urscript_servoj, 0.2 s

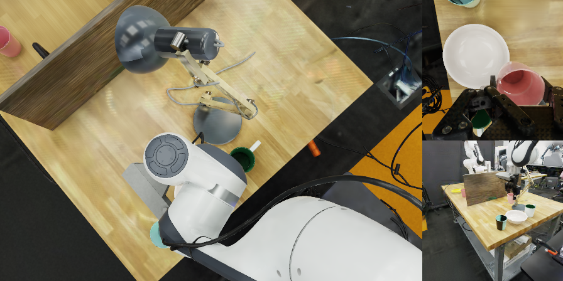R joints -28 13 32 -135 -12 146 108, 507 45 162, 0 0 -100, 100 -9 0, 63. Camera 418 37 1064, 10 -10 -99, -71 -71 0
servoj([-0.4856, 0.2226, 0.5602, -2.3600, -0.2144, 2.5401, 1.8794])
rq_move(73)

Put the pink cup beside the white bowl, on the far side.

servoj([-0.3924, 0.4145, 0.4859, -2.1699, -0.3358, 2.5146, 2.0251])
rq_move(188)
